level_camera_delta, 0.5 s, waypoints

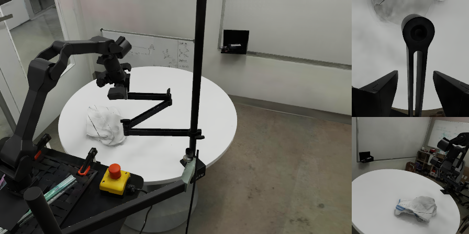R -198 693 962, 23 96 14, 6 -15 99, 41. Camera 937, 1 65 76, 100 -1 0

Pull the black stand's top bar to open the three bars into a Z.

R493428494500500501520
